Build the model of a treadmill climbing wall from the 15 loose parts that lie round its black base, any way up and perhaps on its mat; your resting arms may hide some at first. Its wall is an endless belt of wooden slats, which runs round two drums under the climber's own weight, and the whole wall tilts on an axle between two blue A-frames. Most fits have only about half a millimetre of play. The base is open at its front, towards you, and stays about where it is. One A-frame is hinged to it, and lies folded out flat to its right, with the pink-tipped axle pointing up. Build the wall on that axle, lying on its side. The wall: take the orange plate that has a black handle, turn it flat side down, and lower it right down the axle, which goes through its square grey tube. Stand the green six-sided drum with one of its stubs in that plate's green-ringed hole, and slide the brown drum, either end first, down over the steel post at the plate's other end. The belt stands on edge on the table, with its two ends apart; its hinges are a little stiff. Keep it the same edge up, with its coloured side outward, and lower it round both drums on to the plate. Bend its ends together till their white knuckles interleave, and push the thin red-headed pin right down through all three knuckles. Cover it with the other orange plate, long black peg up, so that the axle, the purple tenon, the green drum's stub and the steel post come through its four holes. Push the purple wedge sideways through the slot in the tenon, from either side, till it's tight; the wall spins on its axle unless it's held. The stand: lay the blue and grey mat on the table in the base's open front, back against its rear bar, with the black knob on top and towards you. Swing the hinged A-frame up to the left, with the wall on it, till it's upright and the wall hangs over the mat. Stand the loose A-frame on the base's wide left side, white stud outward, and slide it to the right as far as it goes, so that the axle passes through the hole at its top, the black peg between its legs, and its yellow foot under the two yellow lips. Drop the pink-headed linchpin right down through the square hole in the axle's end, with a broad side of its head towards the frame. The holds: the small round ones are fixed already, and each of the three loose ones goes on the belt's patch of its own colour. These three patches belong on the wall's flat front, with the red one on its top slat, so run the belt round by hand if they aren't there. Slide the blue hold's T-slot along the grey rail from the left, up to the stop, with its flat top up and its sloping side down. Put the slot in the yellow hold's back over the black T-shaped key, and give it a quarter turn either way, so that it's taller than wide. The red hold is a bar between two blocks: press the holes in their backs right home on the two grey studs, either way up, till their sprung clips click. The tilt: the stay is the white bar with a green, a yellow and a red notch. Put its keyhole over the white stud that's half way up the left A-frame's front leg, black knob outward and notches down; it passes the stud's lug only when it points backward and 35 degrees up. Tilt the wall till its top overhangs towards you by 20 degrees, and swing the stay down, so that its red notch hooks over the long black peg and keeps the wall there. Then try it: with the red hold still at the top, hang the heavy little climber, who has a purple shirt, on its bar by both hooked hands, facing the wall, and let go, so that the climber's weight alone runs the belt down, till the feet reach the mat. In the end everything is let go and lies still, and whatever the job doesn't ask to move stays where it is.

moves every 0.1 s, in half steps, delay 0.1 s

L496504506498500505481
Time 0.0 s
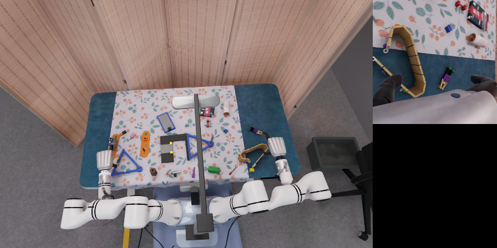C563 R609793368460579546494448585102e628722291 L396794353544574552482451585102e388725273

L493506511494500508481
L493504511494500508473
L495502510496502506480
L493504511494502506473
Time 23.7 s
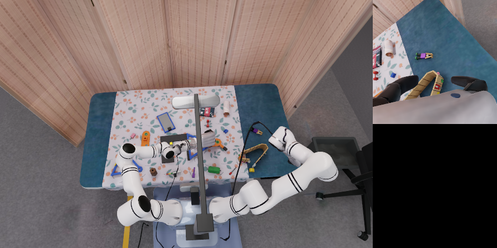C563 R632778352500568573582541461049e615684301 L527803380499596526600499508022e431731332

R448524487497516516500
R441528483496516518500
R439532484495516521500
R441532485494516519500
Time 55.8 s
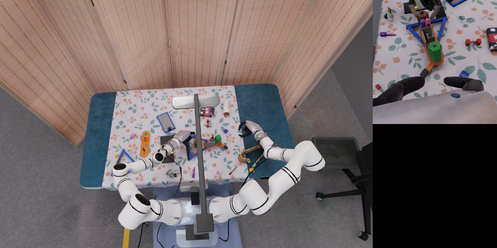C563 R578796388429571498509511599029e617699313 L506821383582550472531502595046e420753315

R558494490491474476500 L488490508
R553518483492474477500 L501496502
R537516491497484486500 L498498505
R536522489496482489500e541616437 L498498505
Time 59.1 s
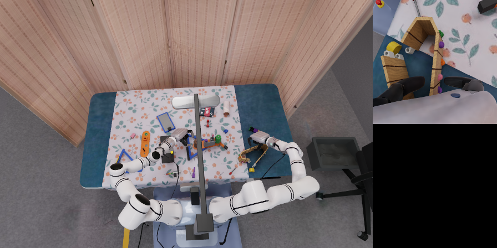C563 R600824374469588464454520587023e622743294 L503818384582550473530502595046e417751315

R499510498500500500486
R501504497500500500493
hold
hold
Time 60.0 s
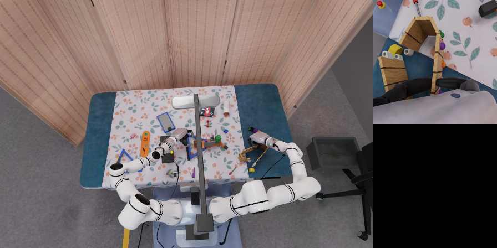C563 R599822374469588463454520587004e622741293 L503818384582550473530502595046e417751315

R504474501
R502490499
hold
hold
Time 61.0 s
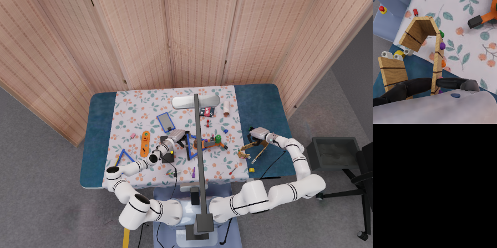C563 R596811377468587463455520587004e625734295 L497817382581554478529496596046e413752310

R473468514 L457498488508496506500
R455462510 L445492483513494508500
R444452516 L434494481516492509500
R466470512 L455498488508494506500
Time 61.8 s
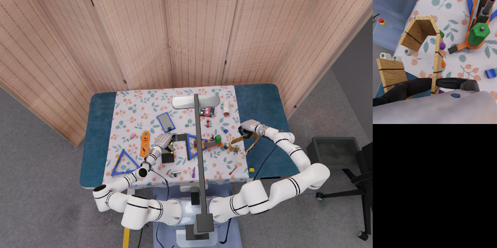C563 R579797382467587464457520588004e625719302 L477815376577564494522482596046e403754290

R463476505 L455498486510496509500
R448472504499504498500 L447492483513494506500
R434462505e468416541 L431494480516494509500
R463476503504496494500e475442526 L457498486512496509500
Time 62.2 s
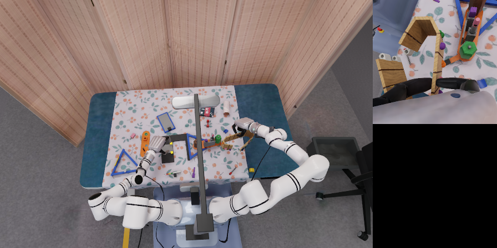C563 R569791382466587464460521589004e622708307 L467813373574567502520475595046e400753281

R463480503502500495500 L457500486512496511500
R448476502499504498500 L447494483513494508500e486480478
R433468503502498495500 L433496479515494512500e485476476
R460482501 L457496486509496507500
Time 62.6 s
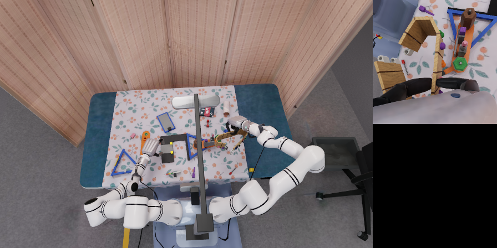C563 R558786383465587465463521590004e617699312 L458812369570570511518467593046e397751275

R457484505503500497500 L457498486511496507500
R443480506501506497500 L446494481513494508500
R425474505 L434496477515494512500
R451484505502498499500 L459496485510496505500
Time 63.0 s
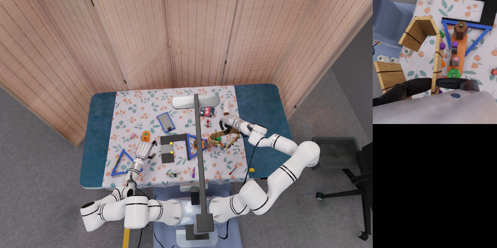C563 R548782384466588467466521592004e613699318 L447811366566573520517460590047e396748271

R453494510500504500500 L457498486511496507500
R442498516499508498500 L446494481513494508500
R425494521501504497500 L434494477514492510500
R453496512 L460496484508496506500
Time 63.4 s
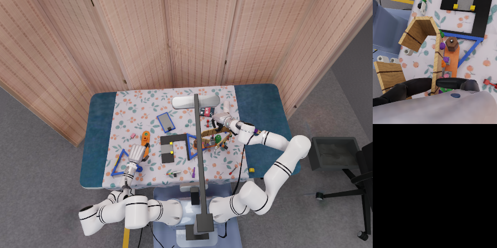C563 R537780386465588468469521593004e607702326 L437809363562573529515453587047e396747267

R473522518499502498500 L485500493
R479546531499506498500
R478546527
R487542511
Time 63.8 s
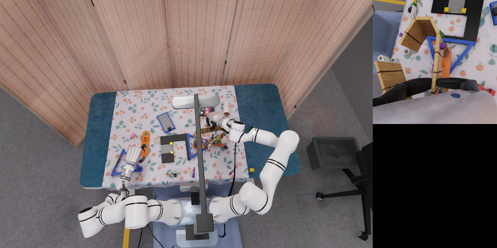C563 R530785391465589469472522593004e600707333 L434809361560573531515451586047e396747266

R495538504
R497536499
R501520502
R500516500
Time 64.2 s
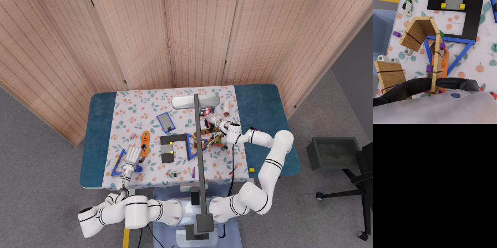C563 R529792391466589469472522593004e598712335 L434809361560574531515451586047e396747266

R501518502
R500520500
R498516501e497504503
R498514501e497502503
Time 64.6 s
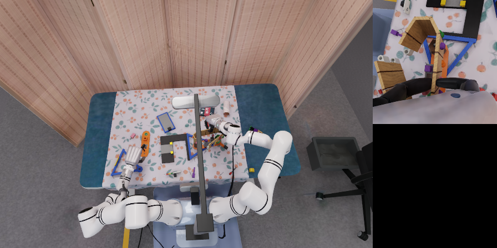C563 R529795391465589469472522593004e598715335 L434809361560574531515451586047e396747266

R500514500
R499514503
R498510501
hold
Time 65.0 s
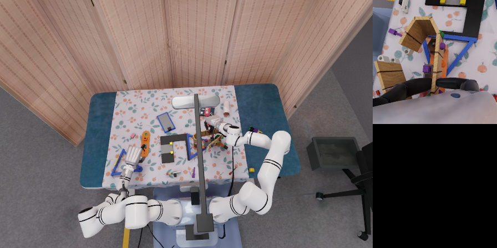C563 R529798391466589469472522593004e598716335 L434809361560574531515451586047e396747266

hold
hold
R500506500503500501500
R498512501
R497512497503500501500
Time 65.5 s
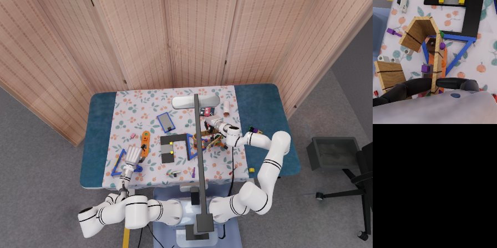C563 R529799392465589470472521594004e598717335 L434809361560574531515451586047e396747266

R497510497
R501510497
R499508498
R500508500
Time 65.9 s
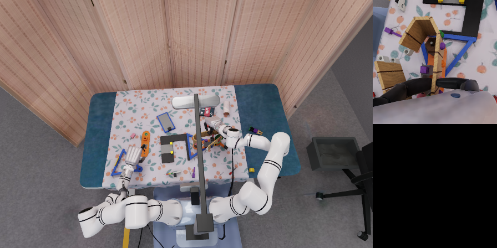C563 R529801391465589471472519594004e598720335 L434809361560574531515451586047e396747266

R500508500
R500508500
R500512500
R500514500
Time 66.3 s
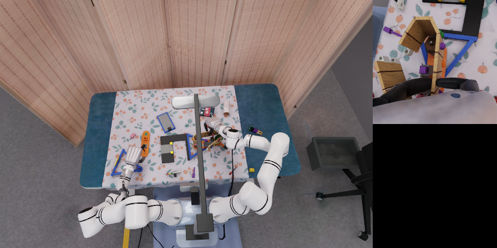C563 R529803391465589471472519594004e598721335 L434809361560574531515451586047e396747266

R500512500
R498512501
R498514501
R500512500
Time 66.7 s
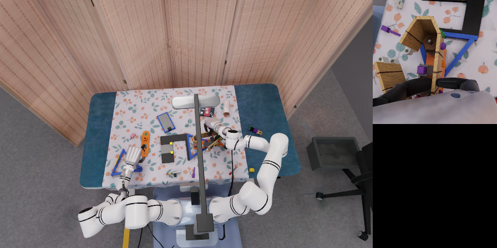C563 R529805391465589471472519594004e598723335 L434809361560574531515451586047e396747266

R500510500
R500512500
R500512500
R500512500
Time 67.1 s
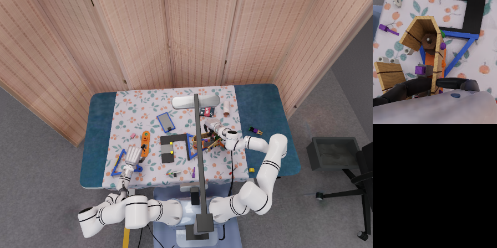C563 R529807391465589471472519594004e598725335 L434809361560574531515451586047e396747266

R500512500
R500510500
R500512500
R500514500
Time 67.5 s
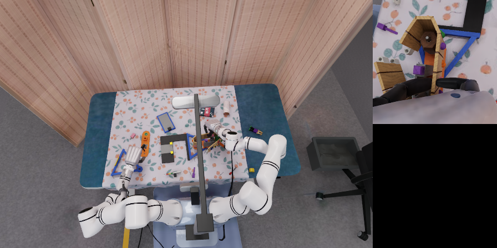C563 R529810391465589471472519594004e598727334 L434809361560574531515451586047e396747266

R499512498
R500510500
R498512501
R500512500
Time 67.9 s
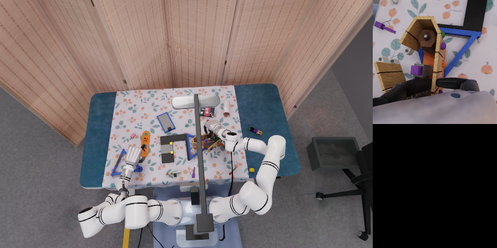C563 R529812391465589471472519594004e597729334 L434809361560574531515451586047e396747266

R500512500
R500514500
R500512500
R500512500
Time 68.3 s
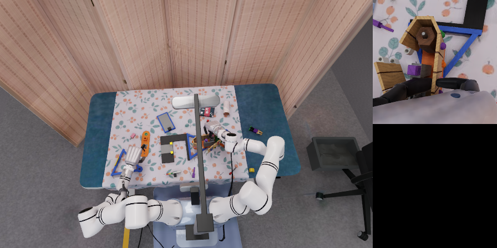C563 R529814391465589471472519594004e597731334 L434809361560574531515451586047e396747266

R500512500
R499510498
R500512500
R501514502
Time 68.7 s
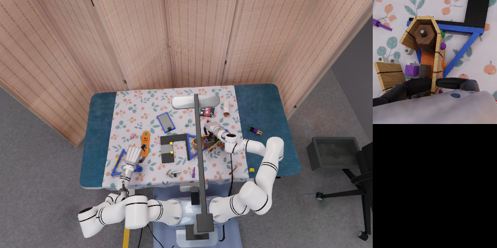C563 R529817391465589471472519594004e597732334 L434809361560574531515451586047e396747266

R500512500
R497508499
R498508501
R500504500
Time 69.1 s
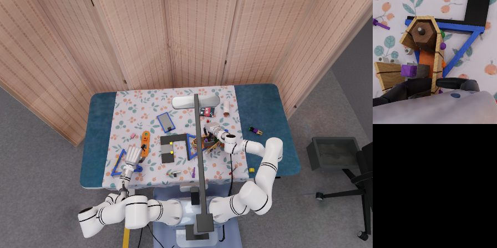C563 R529819391465589471472519594004e596734333 L434809361560574531515451586047e396747266

hold
R501504497
R501504497
R501504497
R500500500
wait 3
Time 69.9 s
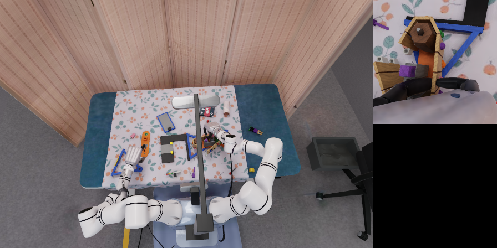C563 R529819392464589471472519594004e596734333 L434809361560574531515451586047e395746266

hold
R500500500500500500514 L523484511497508503486
R500500500500500500508 L545468520492514507486
R500498500500500500505 L546470522494514506473
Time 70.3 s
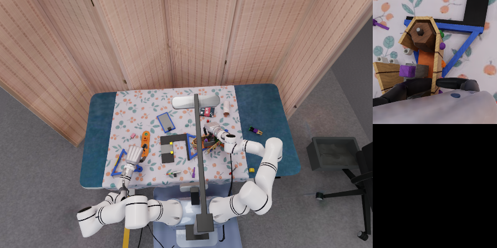C563 R529819392464589471472519594005e596734333 L437807362559575528519453586042e395745267

R501496502502500499508 L533486516493512505478
R501494502502500499512 L545492520492514507482
R501492502500500500511 L561486529491520510489
R501494502500500500506 L543490519493514505500
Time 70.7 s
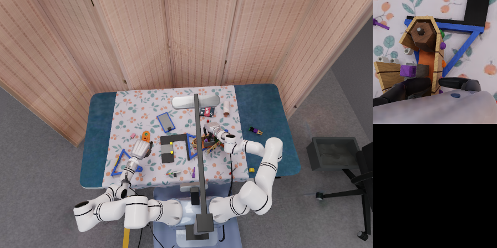C563 R529818392465589471472519594013e596734334 L446804366558580517530459586001e392740272

R502484506 L539494520493512505500
R504474505 L556496525488518508500
R505466507 L573488531489522510500
R502478506 L543492519494514506500
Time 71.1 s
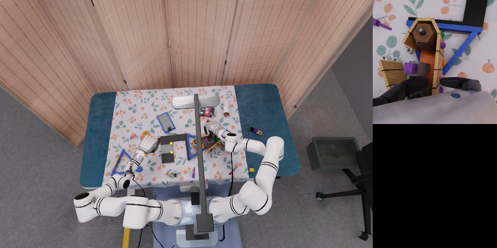C563 R530815392465589471472520594015e597731334 L456803371554584506543467584000e392738281

R504470501497504503500 L544496516492514503500e506488547
R505458496491508505500 L556498525488518508500
R508448499491510503500 L572494530489522510500
R504468501496506501500 L545494518493514505500
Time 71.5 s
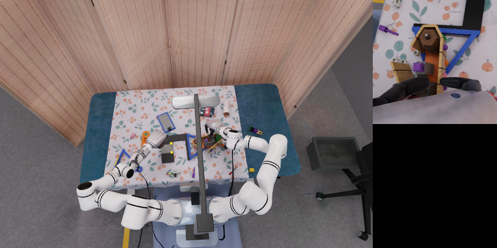C563 R531809392461587468475523594015e598725334 L466802376549587494554475581000e394736291

R503476497492510503500 L544498516491514505500
R502478487485516505500 L557504524489518510500
R500470489483518506500 L574496529488522508500
R501480496491510503500 L548498515493514505500
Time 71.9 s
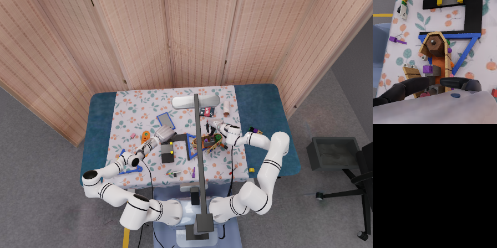C563 R531803390456583465482531594015e598719335 L476802380543588482564484575000e398732304

R502482495493510505500 L544500516496516506500e535466562
R502480489487516505500 L557508524490520508500e571416604
R504476486483518506500 L570500535495528517500e601408611
R501482496491510503500 L543500519501520515500
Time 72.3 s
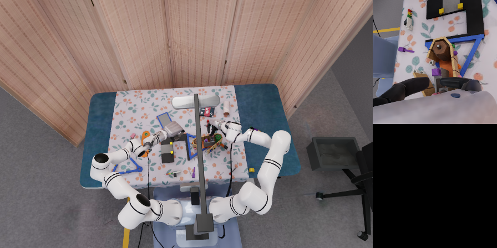C563 R531800387450577462490539592015e597715335 L487803384539587470571493570000e409723319

R502486495491510503500 L542504517500518511500
R500482489486516507500 L552516522491518510500
R504480488483518506500 L573510527494528513500
R504486494491512503500 L549510512497522510500
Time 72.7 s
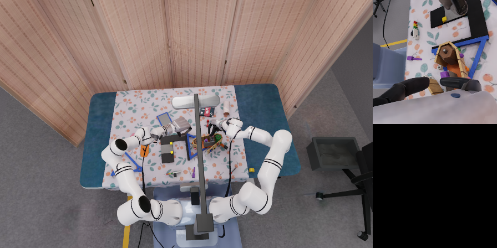C563 R531797385443571460497548588015e597713335 L497804390529587461579501562000e427715332

R502486495491510503496 L542524511499520509500
R502484489487514505500 L548540515492518507500
R502480489483518506500 L561544516493522509500
R502486493489512504500 L543534502494518508500
